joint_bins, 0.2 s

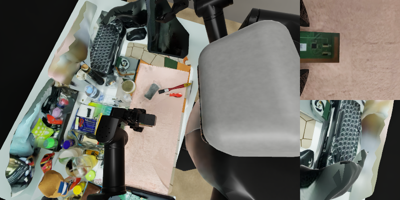R joints 3 -7 -48 -129 32 46 93, 376 -454 228, 76 29 -58, 37 -93 1, 92. L joints -51 32 -85 -93 -24 -18 -80, 258 43 7, -33 -6 -94, -16 99 0, 63. Camera 208 84 866, 7 -19 -98, -94 -33 0

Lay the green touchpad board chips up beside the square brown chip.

128 128 128 128 128 128 128 255 128 128 128 128 128 128 128 101
